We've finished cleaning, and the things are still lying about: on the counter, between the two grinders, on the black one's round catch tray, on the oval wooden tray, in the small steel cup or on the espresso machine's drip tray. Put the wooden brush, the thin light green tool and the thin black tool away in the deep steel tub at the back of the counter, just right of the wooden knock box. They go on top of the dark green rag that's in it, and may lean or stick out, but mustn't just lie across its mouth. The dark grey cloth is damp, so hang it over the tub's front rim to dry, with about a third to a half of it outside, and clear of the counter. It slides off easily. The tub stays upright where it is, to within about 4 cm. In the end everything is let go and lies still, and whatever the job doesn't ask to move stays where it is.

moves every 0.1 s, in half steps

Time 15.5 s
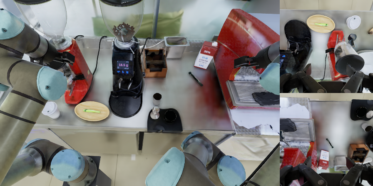C556 R613630368503586550400501504088 L419634377502589545400500504087

R501516510498498494460
R499532520495494488460
R495570544486486477460
R492594559480482469476
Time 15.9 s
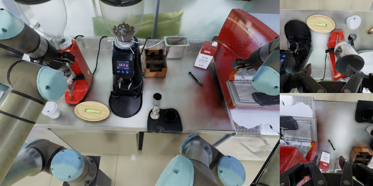C556 R613637373509588546401511498052 L419634377502589545400500504087

R481620575465478460491
R473626578455476457500
R459624579445476462500
R455612575443478466500
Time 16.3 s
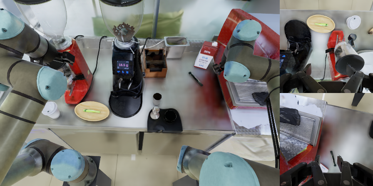C556 R608660387526594522408531477047 L419634377502589545400500504087

R462608587442480476500
R473612600445478484500
R488612615449480493500
R494610617452480497500
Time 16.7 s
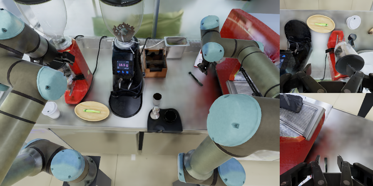C556 R603680405534594494415528455047 L419634377502589545400500504087

R502606620456482501500
R504604620458482503500
R508602622460484507500
R510602622460484507500
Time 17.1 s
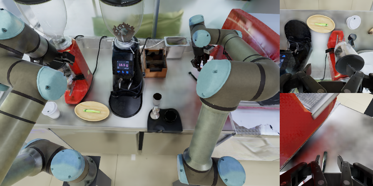C556 R604698427534590473421512441047 L419634377502589545400500504087

R511600603468488508500
R510596584474490506500
R503580548486494505500
R504566526492498503500
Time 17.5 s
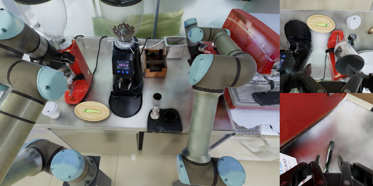C556 R605714441533587462424500435047 L419634377502589545400500504087

R500538504
R500518502
hold
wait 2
R502518498
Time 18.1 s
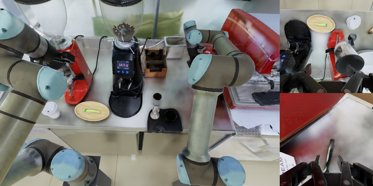C556 R605718441532587462424500435047 L419634377502589545400500504087

R502534498
R504564496
R504580496
R504572496
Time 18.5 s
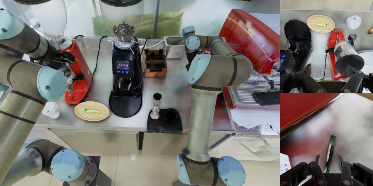C556 R606729441532587462424500435047 L419634377502589545400500504087

R502552498
R502532498
R502528498
R502516498
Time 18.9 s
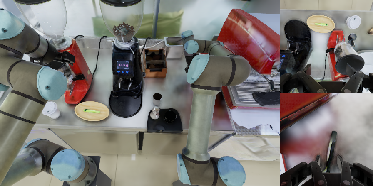C556 R606735441532587462424500435047 L419634377502589545400500504087

R502508500
hold
hold
hold
R502500500500500500460
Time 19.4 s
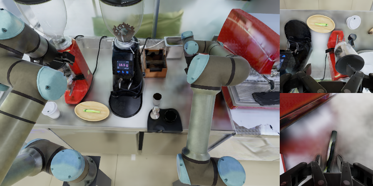C556 R606735441532587462424500435047 L419634377502589545400500504087

R500500500500500500460
R500500500500500500460
R500500500500500500469
R500500500500500500480
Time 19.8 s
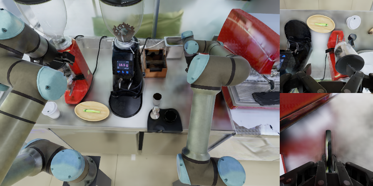C556 R606735441532586461424500435021 L419634377502589545400500504087

R500500500500500500480
R500500498500500500480
hold
hold
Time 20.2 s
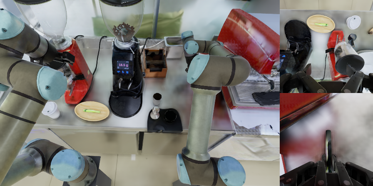C556 R606735440532586462424500435021 L419634377502589545400500504087

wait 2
R500486500
R500474500
R500442500
R500418502
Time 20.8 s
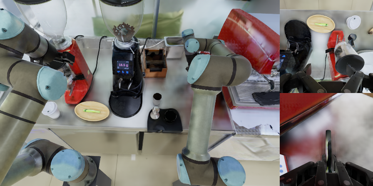C556 R606729440532586461424499435021 L419634377502589545400500504087

R500418502
R500436502
R500466500
R500482500
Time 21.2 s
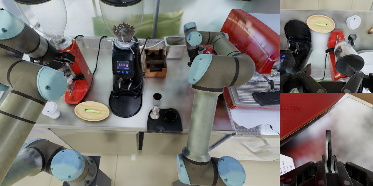C556 R606719440532586461424500435021 L419634377502589545400500504087

R498496500
R498496500
hold
R489488509506496502490
R477478516512492503490
R454456535524482504490
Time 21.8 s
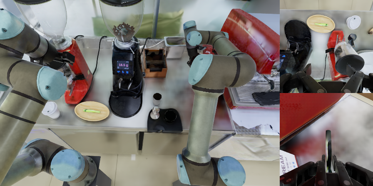C556 R604717442533589467426502433021 L419634377502589545400500504087

R437440548532476506490
R423422574536472505490
R420414590536474505490
R423410608532480506490
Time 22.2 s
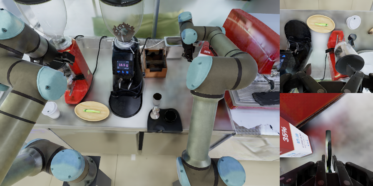C556 R591703456533594492437516424021 L419634377502589545400500504087

R430410615531484508490
R436414621529484510490
R438422621529482512490
R438424621531480516490
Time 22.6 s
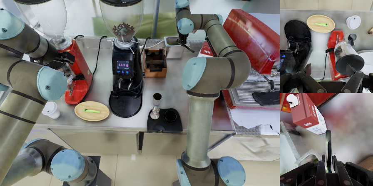C556 R579687478526596514444527422021 L419634377502589545400500504087

R438426619535478518490
R447442598533480516490
R456454581529482514490
R470494556519486511490
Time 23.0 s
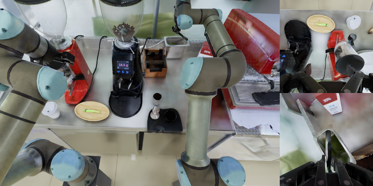C556 R570676495514593535450537422021 L419634377502589545400500504087

R479522542515488507490
R491574521508494503490
R495604510
R498610502
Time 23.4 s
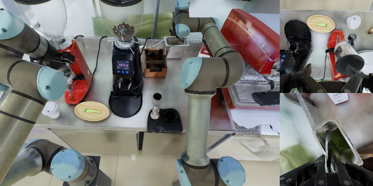C556 R568688499510591541452540422021 L419634377502589545400500504087

R500592502
R500562500
R500546500
R500522500
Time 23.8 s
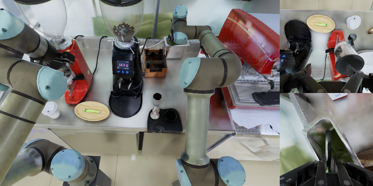C556 R568698499510591541452540422021 L419634377502589545400500504087

R500514500
R500506500
R500506500
R500506500
R500506500
R500504500
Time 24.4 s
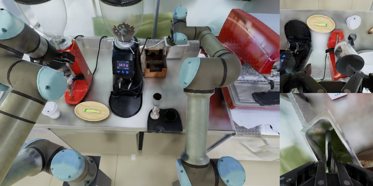C556 R568699499510591541452540422021 L419634377502589545400500504087

hold
hold
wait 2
R500500500500500500518
R500498500500500500518
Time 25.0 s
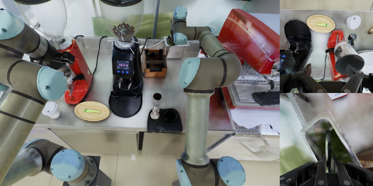C556 R568699499510591541452540422024 L419634377502589545400500504087

R500498500500500500518
R500498500500500500511
R500486498
R500474494
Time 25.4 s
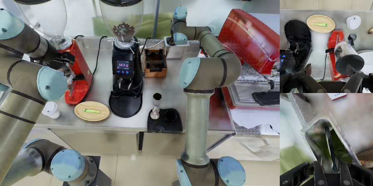C556 R568699499510591540452540422038 L419634377502589545400500504087

R497442488
R495416484
R495416484
R495432488
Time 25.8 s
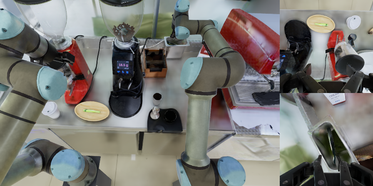C556 R567687496510591540452540422038 L419634377502589545400500504087

R498464494
R498480498
R498494498
R498494498
R498494498
R498494500
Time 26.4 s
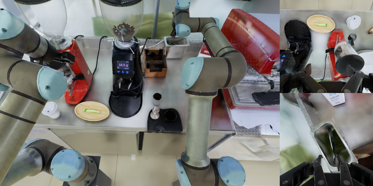C556 R567684496510591540452540422038 L419634377502589545400500504087

R498496500
hold
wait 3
R491502483 L484512497500502500460
R482504465498500502500 L468524494500502500460
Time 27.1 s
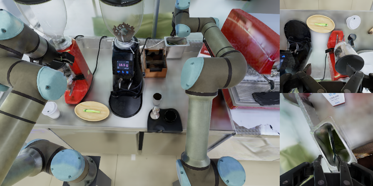C556 R566684494510591541452540422038 L417635377502589545400500504080

R461512423496498504500 L429552489500504500460
R449516397497496508500 L407568486502506500471
R433520370497494510500 L380588482502510500486
R430520364495494510500 L376592481502510500500
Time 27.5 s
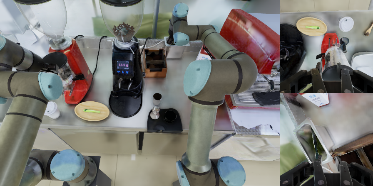C556 R557686475504592539452536420038 L400648374504589546400500509044

R424520359495494510500 L370596479500510500500
R426520357495496510500 L370596479500508500500
R426520357495496510500 L370596481500510498500
R426522357495496510500 L370598481502510498500
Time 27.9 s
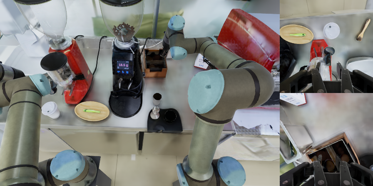C556 R543690449498593536453530417038 L376665371507588546401500515043

R424522359497494510500 L372596481502510500500
R424522359497494510500 L372598479502508500500
R422522361497494510500 L372596479502508500500
R420522361495494510500 L370596479502510500500
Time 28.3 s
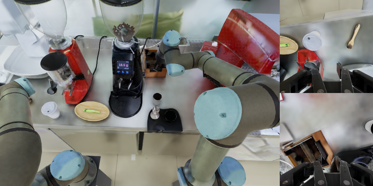C556 R529693424490594534454526415038 L353683367510588547402500520043

R418522361497492510500 L370592481502510500500
R416522361497492510500 L368594481502510500500
R414522364497492510500 L370594481502510500500
R410522366497492510500 L370594481502510500500
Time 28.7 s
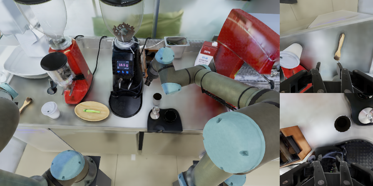C556 R514697399483593531457521412038 L329700363513587547404500527043

R407522370499490510500 L393590487502508500500
R403524372501490510500 L413586494
R394524383499488510500 L454574503
R384524392497486510500 L476562508500502500500
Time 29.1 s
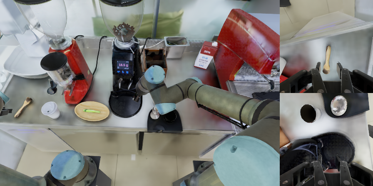C556 R496700377475592530461519410038 L315715362514587547404500529043

R368526415495482512500 L496534506
R359530430493480513500 L500516504
R347528461489478515500
R344526477487478515500
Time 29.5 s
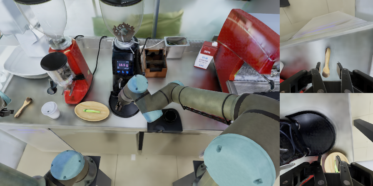C556 R470705366463591522472511405038 L315718363515587547405500530043

R344526501487476517500
R350528510487476517500
R377532519489480515500
R403540517491484511500
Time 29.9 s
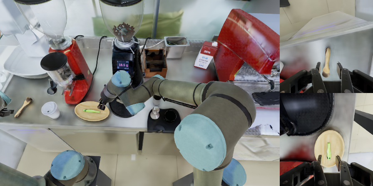C556 R444709368452587509484502401038 L315718363515587547405500530043

R443550510494492504500
R462552507496496502500
R486536501
R494518500
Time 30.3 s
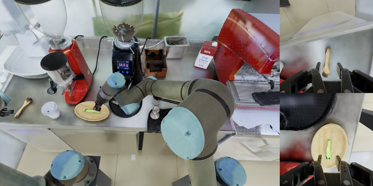C556 R438716369451587506487500401038 L315718363515587547405500530043

R500504498
R500504498
R500504498
R500504498
R500504498
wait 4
R496516500
R492532499
R484560499502498500500
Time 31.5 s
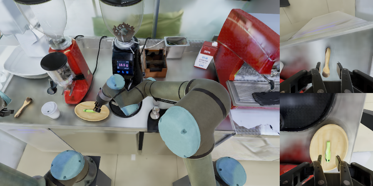C556 R437720368451587506487499401038 L315718363515587547405500530043

R480574501
R482568503
R486548503
R492528503
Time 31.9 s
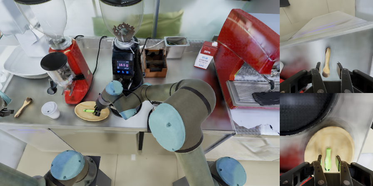C556 R434732368451587506488500401038 L315718363515587547405500530043

R492522503
R496510504
R498504502
R500500502
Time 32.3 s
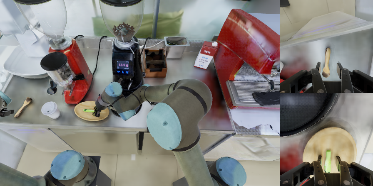C556 R433734368450587506488500401038 L315718363515587547405500530043

hold
R500500502500500500462
R502500502500500500462
R502500502500500500463
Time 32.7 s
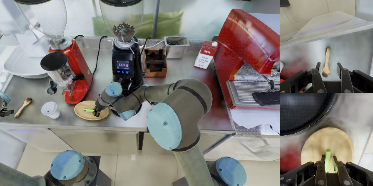C556 R433733368450586506488500401018 L315718363515587547405500530043

R502502502500500500478
R502502502500500500486
R502502502500500500486
R502502500500500498486
hold
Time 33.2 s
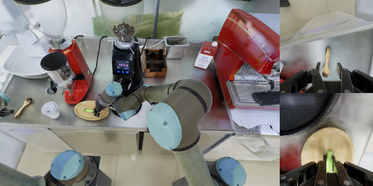C556 R433733369450587506488500401014 L315718363515587547405500530043

R502502500
R502502500
R502502500
R504490500
R504478500
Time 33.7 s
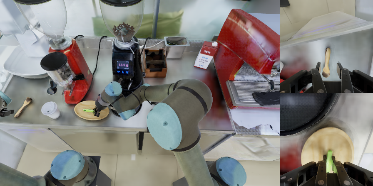C556 R433733368451587506488500401014 L315718363515587547405500530043

R510446499
R512420501
R514420501
R512436499
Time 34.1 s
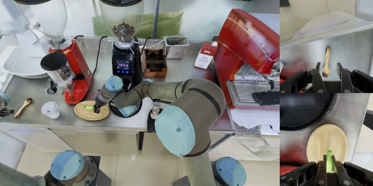C556 R436722368451587506488500401014 L315718363515587547405500530043

R508466499
R502482500
R500496500
R498496500
R498496500
R498494502
R498496502
R500496502
hold
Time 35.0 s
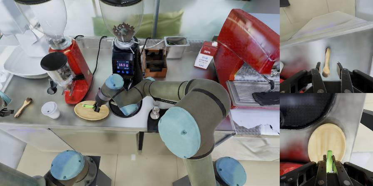C556 R436718368451587506488500401014 L315718363515587547405500530043

hold
hold
hold
R516498495494510500490
R531496490488520499490
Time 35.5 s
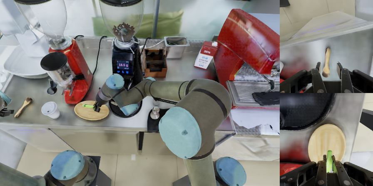C556 R438718368451587506485498401014 L315718363515587547405500530043

R567490479478542496490
R588486474471554490490
R624480473463578489490
R641478478459590487490
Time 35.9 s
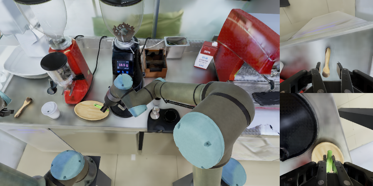C556 R455715364458591506449482416014 L315718363515587547405500530043

R656476489461604489490
R654474501463604489490
R654474521467606490490
R653472535469606492490
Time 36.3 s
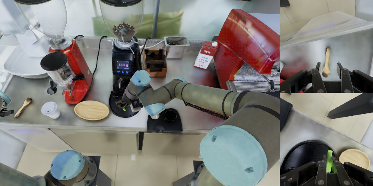C556 R483710365470595509408473470014 L315718363515587547405500530043

R646472556477606494490
R641472566482604495490
R630474585486598499490
R625474594488594501490
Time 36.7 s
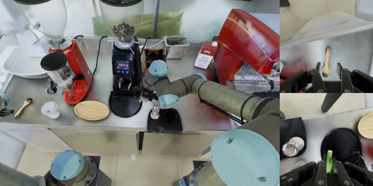C556 R508705378479597514410475535014 L315718363515587547405500530043

R614472608492584503490
R606468613494578502490
R599468619496568504490
R593470622496562504490
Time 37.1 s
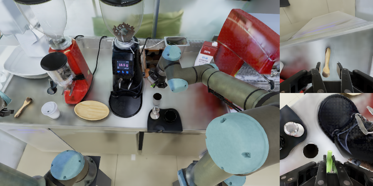C556 R527699398485597520437475574014 L315718363515587547405500530043

R587470628498552506490
R581468633500548504490
R576466635500542506490
R570466638500538504490
